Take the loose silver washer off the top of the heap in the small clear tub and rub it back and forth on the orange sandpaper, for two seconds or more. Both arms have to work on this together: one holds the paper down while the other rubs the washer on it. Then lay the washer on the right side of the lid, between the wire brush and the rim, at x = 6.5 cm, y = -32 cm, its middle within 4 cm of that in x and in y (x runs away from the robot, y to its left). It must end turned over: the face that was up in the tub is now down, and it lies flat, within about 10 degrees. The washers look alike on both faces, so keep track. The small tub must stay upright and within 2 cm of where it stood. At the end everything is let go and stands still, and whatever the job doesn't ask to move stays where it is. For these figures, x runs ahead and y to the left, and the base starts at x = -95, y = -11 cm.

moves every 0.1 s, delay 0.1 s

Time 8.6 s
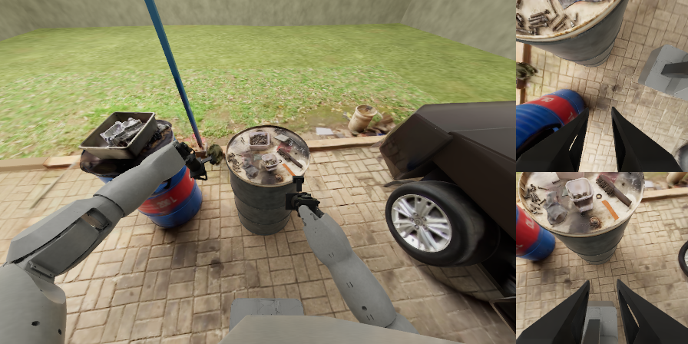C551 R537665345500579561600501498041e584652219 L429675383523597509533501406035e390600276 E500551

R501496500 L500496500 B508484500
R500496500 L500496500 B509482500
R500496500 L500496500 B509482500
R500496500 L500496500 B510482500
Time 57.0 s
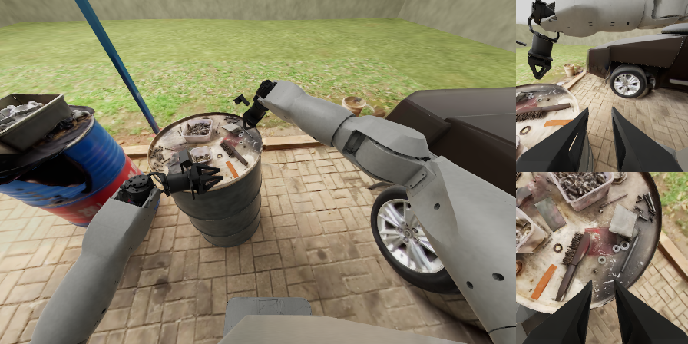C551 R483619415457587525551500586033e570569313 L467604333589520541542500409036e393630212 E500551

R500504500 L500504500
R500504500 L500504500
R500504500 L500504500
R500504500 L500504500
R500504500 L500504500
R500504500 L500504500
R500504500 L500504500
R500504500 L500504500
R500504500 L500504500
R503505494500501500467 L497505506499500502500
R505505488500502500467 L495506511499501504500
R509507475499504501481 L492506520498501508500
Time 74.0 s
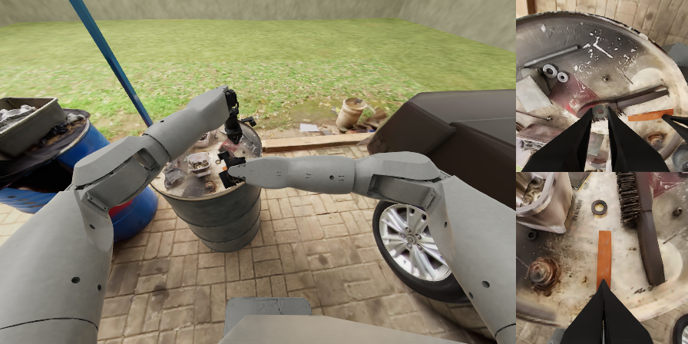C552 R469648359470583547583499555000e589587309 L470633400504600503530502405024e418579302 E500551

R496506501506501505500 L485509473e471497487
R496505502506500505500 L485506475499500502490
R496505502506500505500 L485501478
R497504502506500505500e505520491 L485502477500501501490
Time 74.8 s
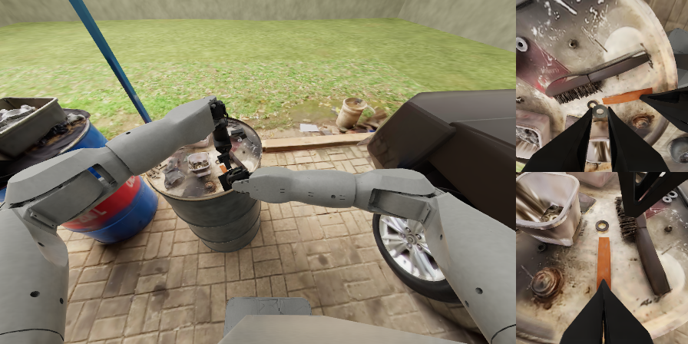C552 R466648361462570561584499554000e591597304 L460636381500600501528501404024e400577292 E500551

R499505500e501515494 L494513489
R500505500e501516493 L496511493
R500506499 L497514494
R500505500 L498516492
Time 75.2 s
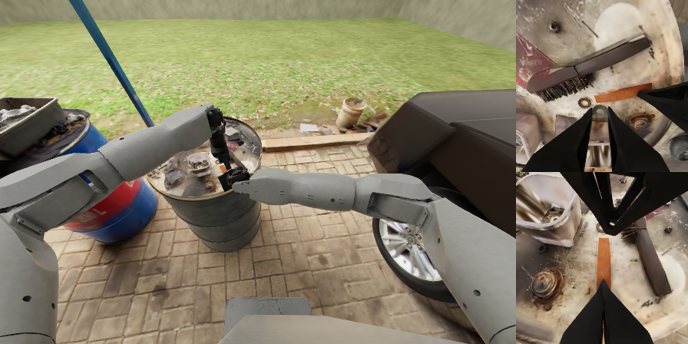C552 R465648361462569561584499554000e591599303 L459638378500600502528502404024e397578289 E500551

R500505500 L498515492
R500505500 L499514494
R500505500e501510496 L500513497
R500505500e501511496 L501514497
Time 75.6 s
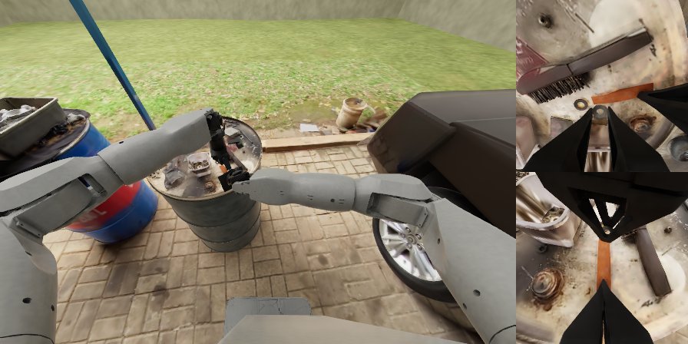C552 R465648361462569561584499554000e591600303 L458641377499600502528502404024e396579288 E500551

R500505499 L501514496
R501505500 L501513497
R501505500 L501512498
R501505500 L501510498
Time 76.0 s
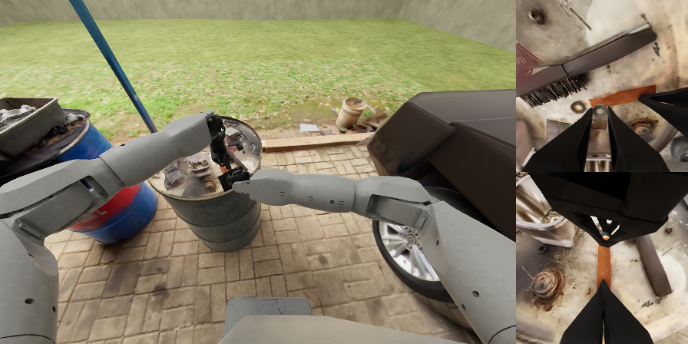C552 R465648361461569561584499554000e591601302 L458644376499600501528502404024e396580287 E500551

R501505500 L501508497
R501505500 L501507498
R501505500 L501507498
R501505500 L501507498
R501505500 L501506498
R501505500 L500506498
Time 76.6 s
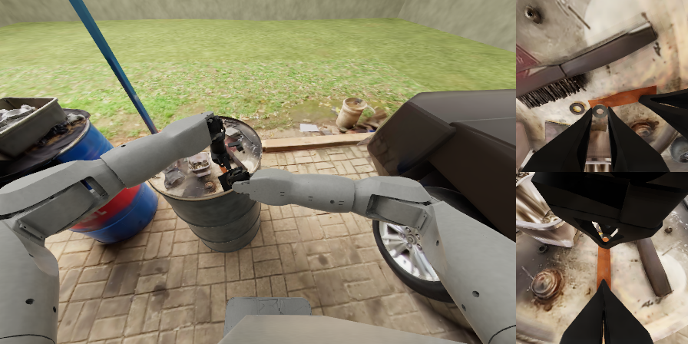C552 R465648361461569561584499554000e591601302 L458644376500600501529501404024e396581287 E500551

R501505500 L500505499
R501505500 L500505499
R501505500 L500505499
R501505500 L500504500
R501504500 L500504500
R501505500 L500504500
R501505500 L500504500
R501505500 L500504500
R501505500 L500504500
R501505500 L500504500
R501505500 L500504500
R501505500 L500504500
R501505499 L500506498
R501505500 L500508497
R501506499 L499510496
R501506499 L498511495
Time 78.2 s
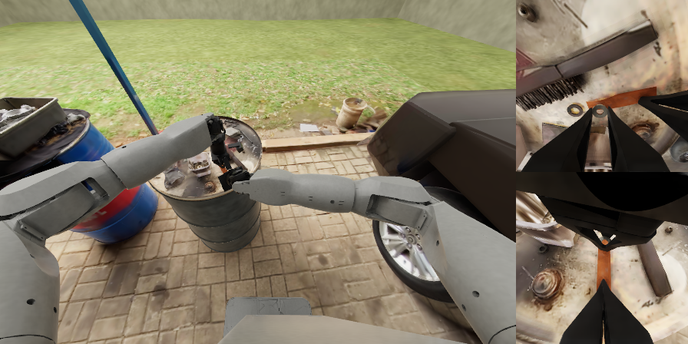C552 R465648361461569561584500554000e591601302 L458646375500600501529501404024e396581287 E500551

R501506499 L498508496
R501507499 L499508498
R501507499 L499508500
R501507499e502510496 L500509500
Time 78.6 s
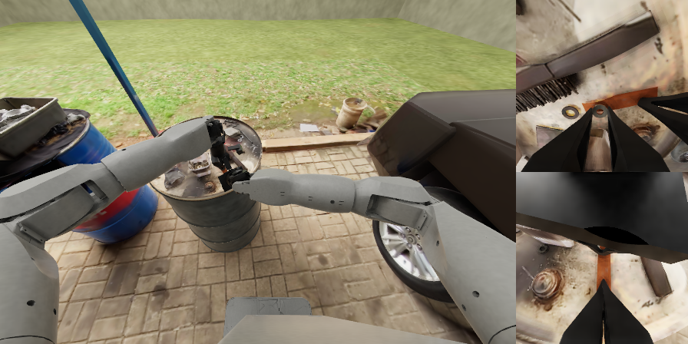C552 R465648361461569561584499554000e591601302 L457648374500600501528501404024e395582286 E500551

R501507498e501511496 L500509500
R502508498 L500508500
R501507499 L500508500
R501507499 L500507500
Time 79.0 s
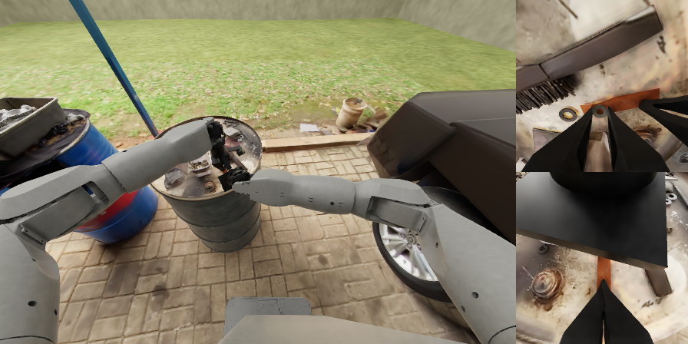C552 R465648361461569561584500554000e591602301 L457649374500600501529501404024e395583286 E500551

R501507499 L500506500
R501507499 L500506500
R501507499 L500506500
R501507499 L500505500
R501507499 L499505500
R501507499 L500505500
R501507499 L500505500
R501507499 L500505500
R501507499 L500505500
R502507499 L500505500
R501507499 L500505500
R501507499 L500505500
R501508499 L502505496
R502508498 L505504492
R502508498 L506504489
R502508499 L507504487
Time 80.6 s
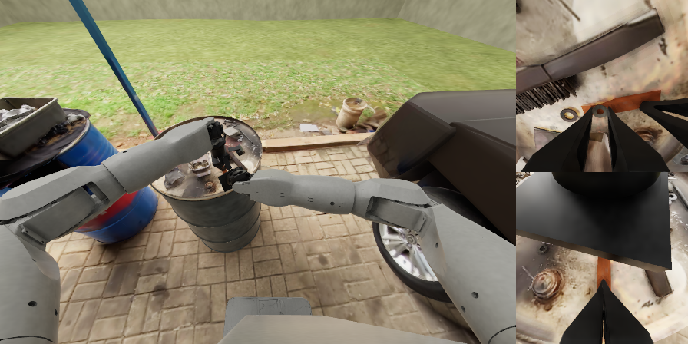C552 R465648361461569561584500554000e591602301 L458649374499600503529503404024e395583285 E500551

R502508499 L502504494
R502508498 L498504501
R502508498 L495503508
R501508498 L490503514
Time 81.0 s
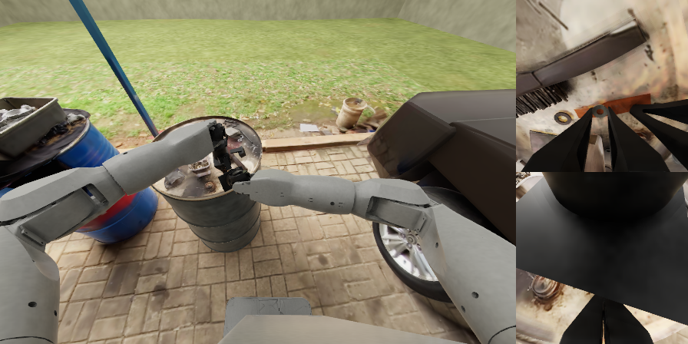C552 R465648361461569561584500554000e591602301 L460649372501600500528500404024e395583285 E500551

R502508498 L489503515
R502508499 L491503512
R502508499 L496504503
R502508499 L501504497
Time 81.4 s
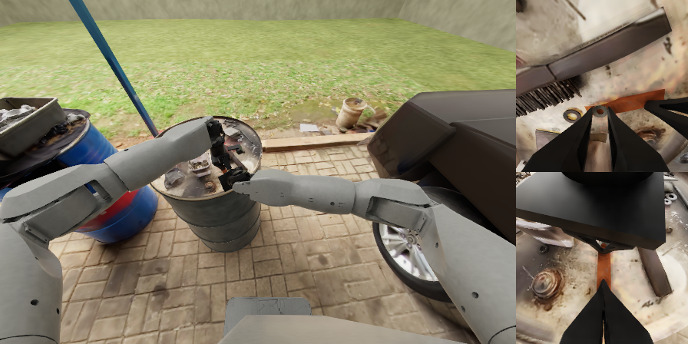C552 R465648361461569561584500554000e591602301 L457649376501600500529500404024e396583286 E500551

R502508498 L505504490
R501508498 L507505486
R501508498 L508504484
R502508499 L506504486
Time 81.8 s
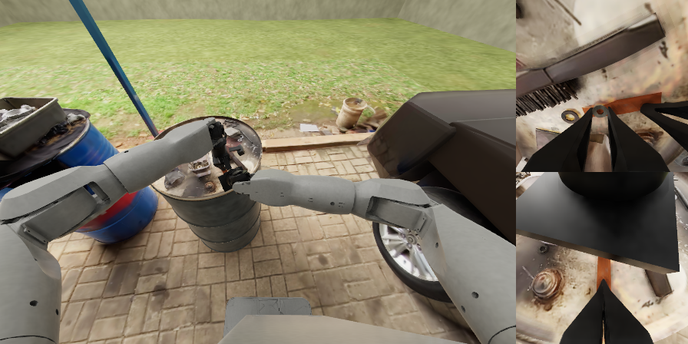C552 R465648361461569561584500554000e591602301 L459649373500600503528503404024e396584286 E500551

R502508499 L501503495e500509497
R502508499 L497503502e502508500
R501508498 L493504509
R501508498 L490502515
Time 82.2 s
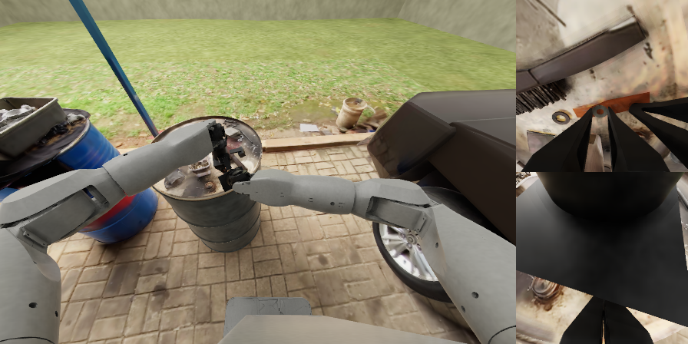C552 R465648361461569561584500554000e591602301 L459649372501600500528500404024e396585285 E500551

R501508498 L490503515
R502508499 L492503512
R502508499 L498503503
R502508499 L502504496
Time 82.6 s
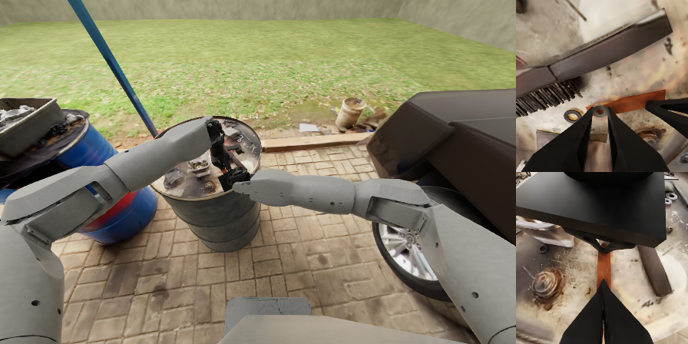C552 R465648361460569561584500555000e591602301 L457649376501600500529500404024e396584286 E500551

R502508499 L505504490
R502508499 L507505485
R502508499 L509504484
R502508499 L507504486
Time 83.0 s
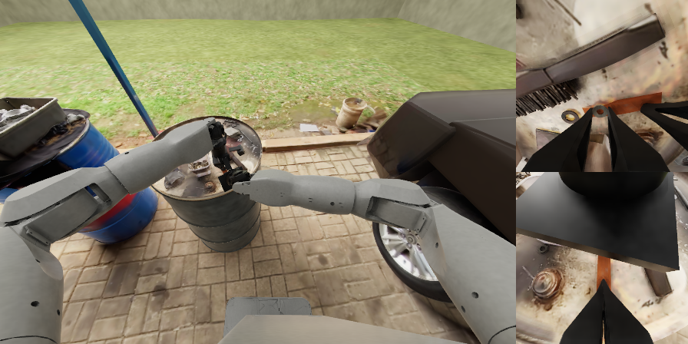C552 R465648361461569561584500554000e591602301 L459649373500600503528503404024e396585285 E500551

R502508499 L501504495
R501508499 L497503502
R501507499 L494503508
R501508499 L490502513
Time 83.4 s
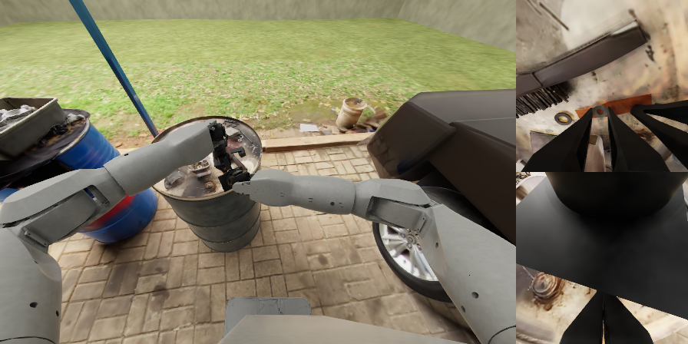C552 R465648361461569561584500554000e591602301 L460649372501600500528500404024e396585285 E500551

R502508499 L489502514
R502507499 L491503512
R501507499 L497503504
R501508499 L501504497
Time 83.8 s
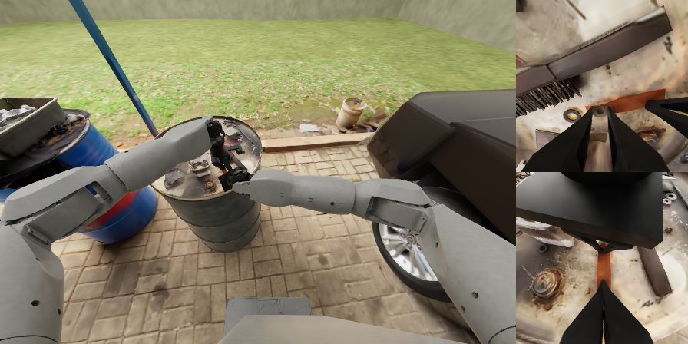C552 R465648361461569561584500554000e591602301 L457649376501600500529500404024e396584286 E500551

R502508499 L506504490
R501508499 L508504486
R502508499 L509504484
R501507499 L506504486
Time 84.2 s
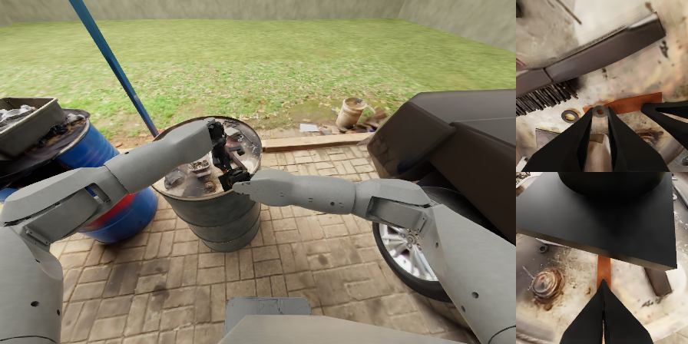C552 R465648361461569561584500554000e591602301 L459649373500600503528503404024e396585285 E500551

R501508499 L500504495
R501508499 L496503502
R502508499 L494502508
R501508499 L490502514
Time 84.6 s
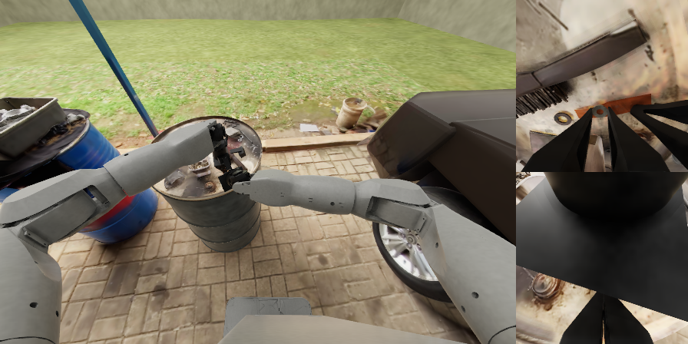C552 R465648361461569561584500554000e591602301 L460649372501600500528500404024e396585285 E500551

R501508499 L490503515
R501508499 L492503512
R501508499 L497503503
R501508499 L501504496
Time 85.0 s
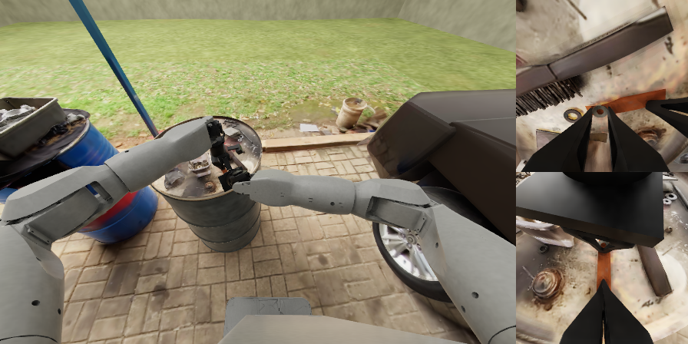C552 R465648361461569561584500554000e591602301 L457649376501600500529500404024e396584286 E500551

R502508499 L505504490
R502508499 L507505485
R501508499 L508504484
R501508499 L507504486
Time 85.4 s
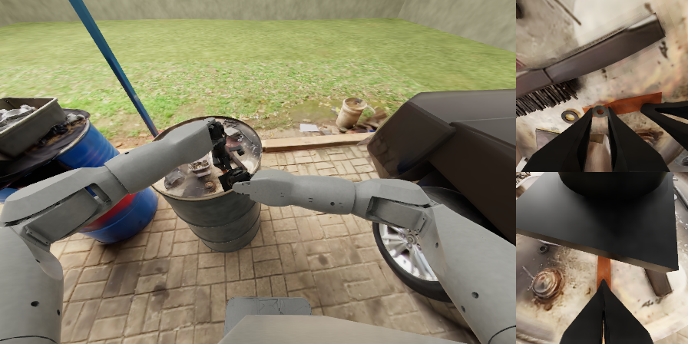C552 R465648361461569561584500554000e591602301 L459649373500600503528503404024e396585285 E500551

R501508499 L501503495
R501508499 L497503502
R502508499 L494503508
R501507499 L491502513
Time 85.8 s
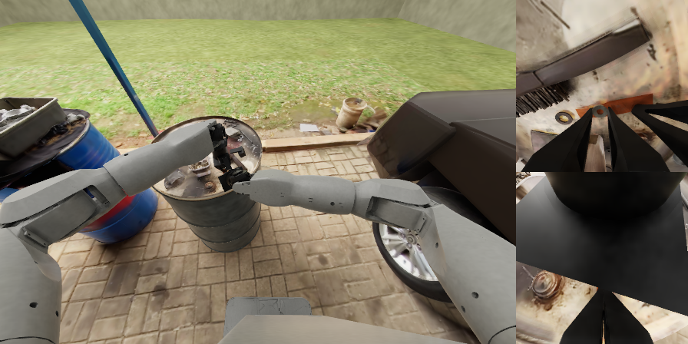C552 R465648361461569561584500554000e591602301 L460649372501600501528500404024e396585285 E500551

R501508499 L490502514
R501508499 L491503512
R501508499 L495497506
R501508499 L498491503
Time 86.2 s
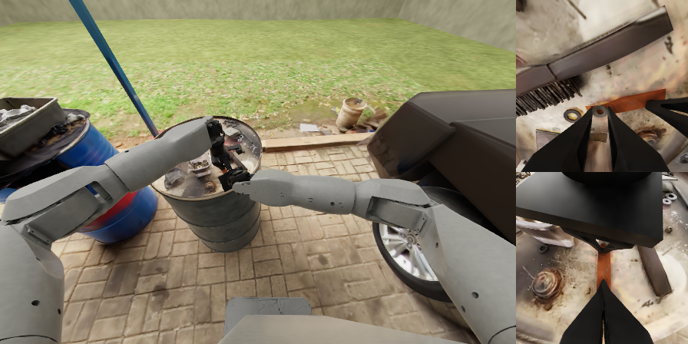C552 R465648361461569561584500554000e591602301 L457649376501600500529500404024e397584286 E500551

R501500500 L499483502
R500492501 L499478502
R502483497 L499470504
R503475495 L499467504
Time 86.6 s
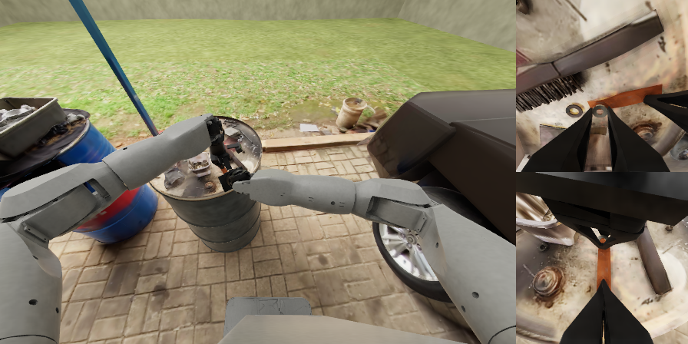C552 R466648360462571559584500554000e592602301 L457644376500600499528499404024e396581287 E500551

R502477501503500502500e506501500 L499478504
R499482507504501503500e502502500 L499490503
R497486509504501503500 L499498502
R497490507503501502500
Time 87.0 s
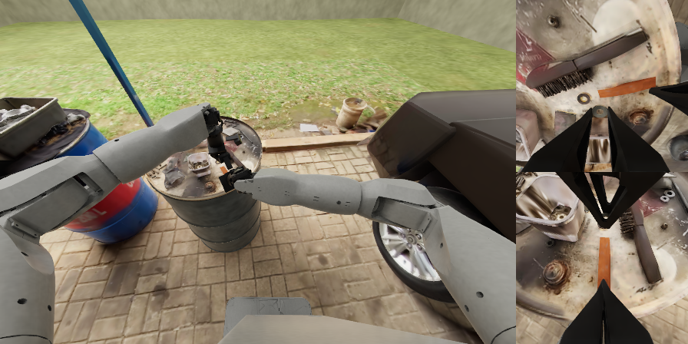C552 R468645357462572558583500555000e594602301 L456637377500600501528501404024e395578288 E500551

R497489507503501502500
R496488508504501502500
R497491507503501502500
R498495505 L499502500
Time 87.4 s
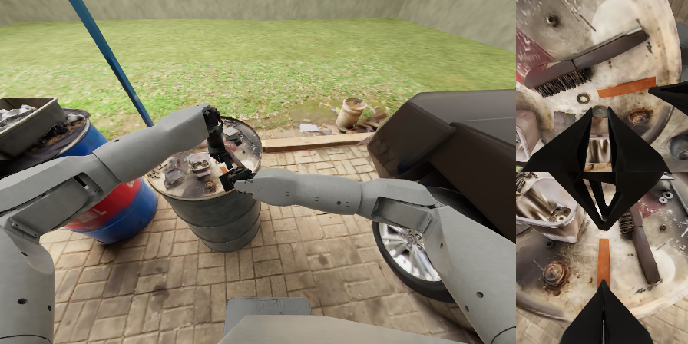C552 R468643358462571559584500554000e594602301 L456637377500600501528501404024e395578288 E500551

R499498503 L500503500
L500503500
R500503501 L500503500
R500503501 L500503500
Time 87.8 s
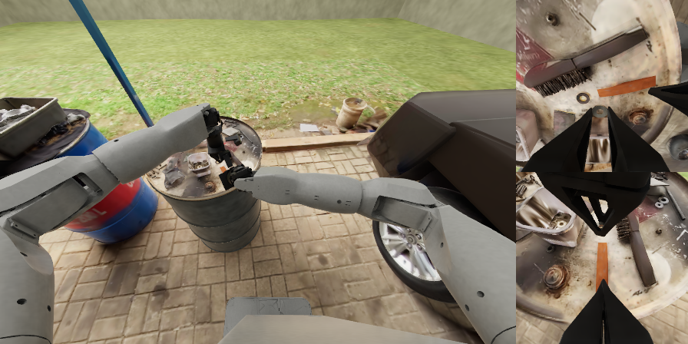C552 R468642359461570560584500554000e594601301 L456637377500600500528500404024e396578288 E500551

R500503500 L500504500
R500503500 L500504500
R500504500 L500504500
R500504500 L500504500
R500504500 L500504500
R500504500 L500504500
R502499498 L507503511
R505494496 L514503521
R506489493 L521501530500499500490
R508489493 L526500532
R509489493 L526500534501500499490
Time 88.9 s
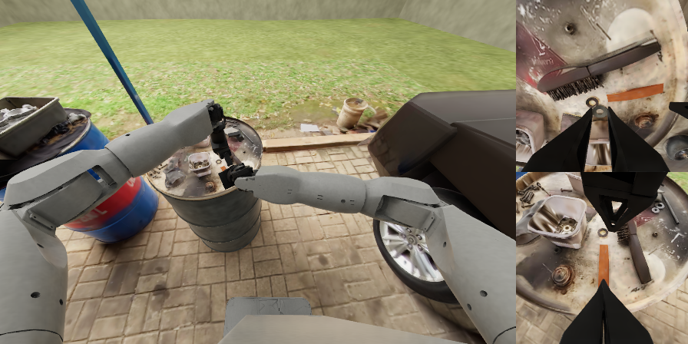C552 R469636357461569561584500554000e596600301 L461637386500600500531500405024e403578294 E500551

R505496495 L519501521
R509497494500499499536e511492503 L517502520
R514496491500499499536e516490503 L518502526e529495519
R519491492500500500527 L520501534500498500490e538493523
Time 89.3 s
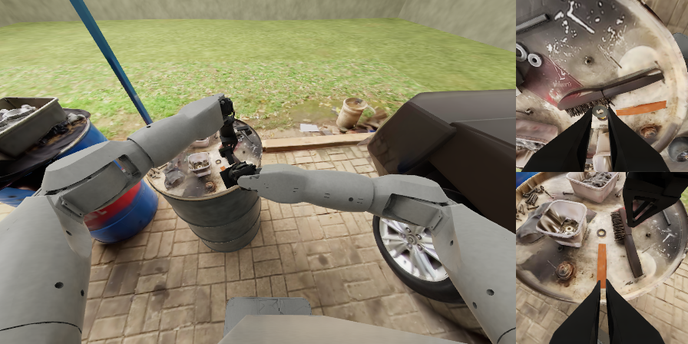C552 R472633354461570560583499555028e599598302 L466637395500600500531500405024e414577301 E500551

R513494496500501500507 L520497522
R516497493 L522498522
R520495488e523490498 L523504526
R520495486e523487499 L516506528501499499490
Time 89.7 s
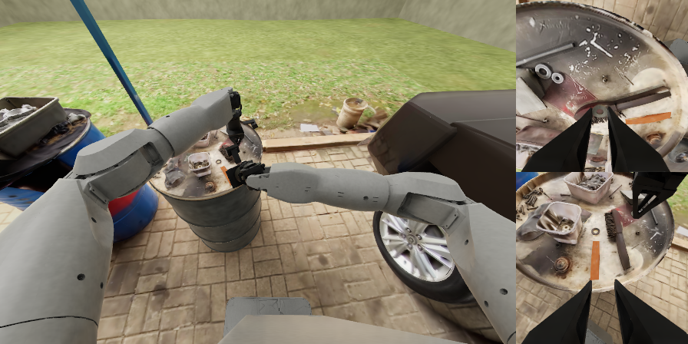C552 R478629351461570560584500554034e607594301 L473636406501600499532499405024e426575307 E500551

R527490491 L517514517
R529489490 L515522509
R522495490 L507522504
R519496492 L503522501
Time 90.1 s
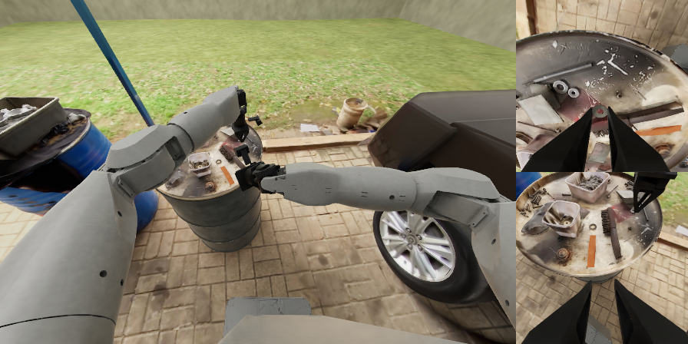C552 R488624347462570561584499554034e616587300 L478639412501600502532502405024e437576310 E500551

R517495493 L501521500
R515496491 L502518501
R514497493e515496494 L503516500
R511501496 L505513499
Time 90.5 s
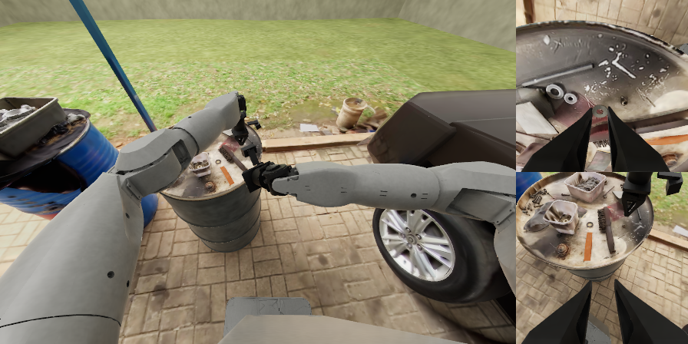C552 R493620344461569561584499554034e621582299 L477645412501600501533501405024e439578310 E500551

R509503496 L504511499
R507503495 L503510500
R506502494 L501510500
R507502496 L501511499
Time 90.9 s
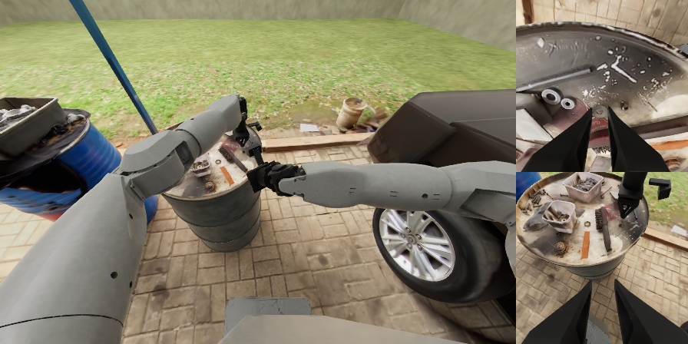C552 R496619343462569561584499554034e624580298 L477646412501600501532501405024e441579310 E500551

R505502497 L503510499
R503504498 L503510499
R501506498 L503510499
R500506498 L503509499
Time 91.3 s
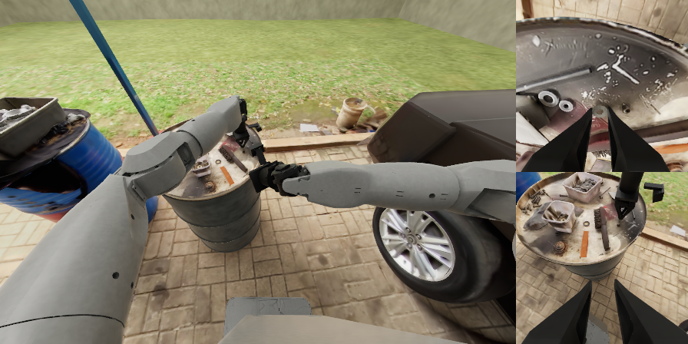C552 R497619343462569561584499554034e626579298 L478648412501600501532501405024e441580310 E500551

R500506498e501499501 L502507499
R500506498e501499501 L502506499
R500504499 L502505500
R499504499 L501505500
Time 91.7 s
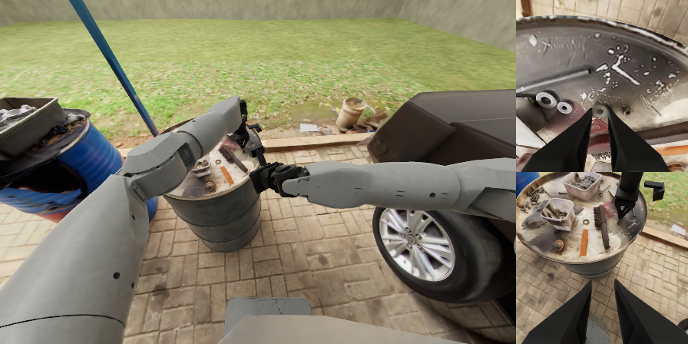C552 R498619342462570561584499554034e626578298 L478649412501600501532501405024e441580310 E500551

R499504500 L502505499
R500505500 L502505499
R500505500 L500505500
R500504500 L500505500
R500504500 L501504500
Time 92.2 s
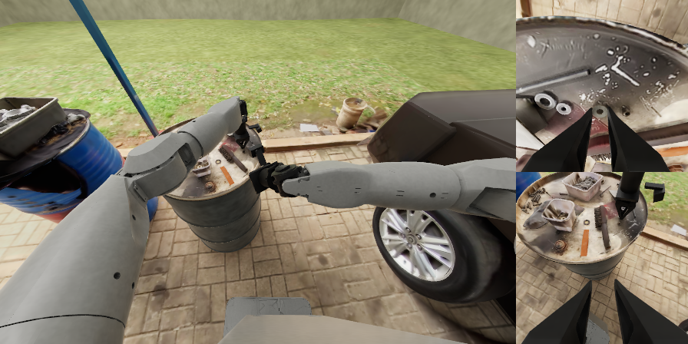C552 R497619342462570561584499554034e626578298 L478649412502600501532500405024e442580310 E500551

R500504500 L500504500
R500504500 L500504500
R500504500 L500504500
R500504500 L499504500
R500504500 L500504500
R500505500 L500504500
R500504500 L500504500
R500504500 L499504500
R500504500 L500504500500500500514
R500504500 L500504500500500500511
R500504500 L500504500500500500510
R500504500 L500504500
R500504500 L500504500
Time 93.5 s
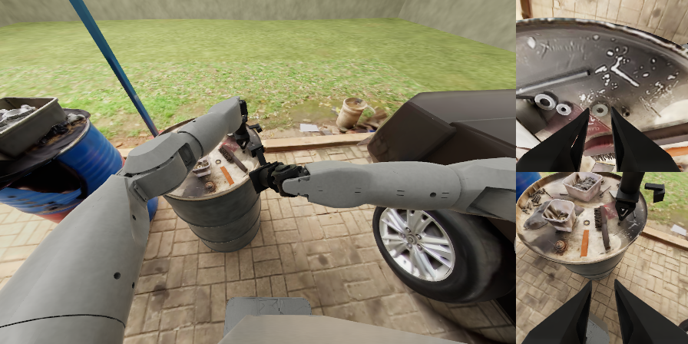C552 R497619342462570561584499554034e626578298 L478649412502600501532500405034e442580310 E500551

R500504500 L500504500
R500504500 L500504500
R500504500 L500504500
R500504500 L500504500
R500504500 L500504500
R500504500 L500499500
R500504500 L500495500
R500504500 L499487501
R500504500 L499482500
R500504500 L492471499
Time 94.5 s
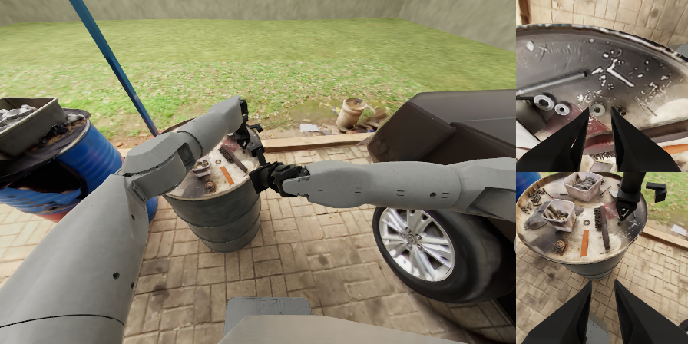C552 R497619342462570561584499554034e626578298 L479646411502600500531499405034e439579310 E500551

R500504500 L487466497
R500504500 L481464495
R500504500 L479464494
R500504500 L480470494
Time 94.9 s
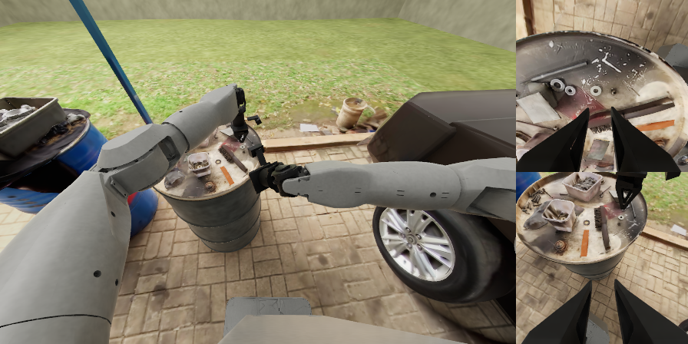C552 R497619342462570561584499554034e626578298 L475632408503600500531499405034e431573309 E500551

R500504500 L483475496
R500504500 L491488498
R500504500 L496498500
R500504500 L501503500
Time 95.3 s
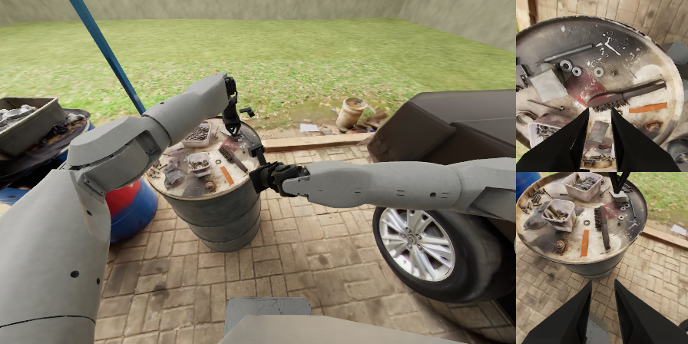C552 R497619342462570561584499554034e626578298 L470624407502600501532500405034e424569308 E500551

R500504500 L500503500
R500504500 L500503500
R500504500 L500503500
R500504500 L500503500
